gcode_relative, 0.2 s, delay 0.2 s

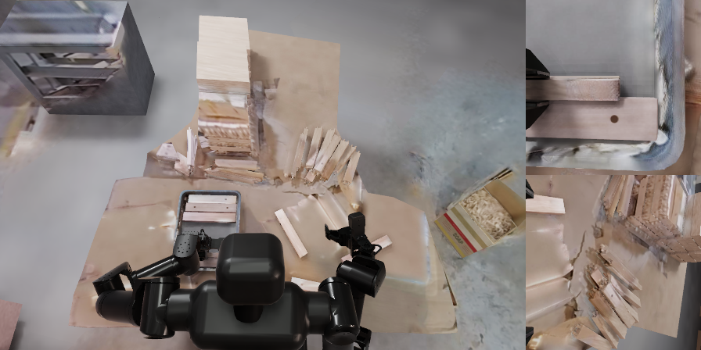R 361 -320 260, 79 25 -56, 30 -96 -1, 107. L 277 216 38, 0 -4 -100, -100 1 0, 21. Camera -89 -27 1428, 48 0 -88, 2 -100 1

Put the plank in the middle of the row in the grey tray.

T1 G91 G1 X-8.7 Y-6.7 Z-12.5 A-0.6 B1.7 C-7.2 S95.5
T2 G91 G1 X0.0 Y0.3 Z16.7 A0.1 B0.1 C0.1 S40.3
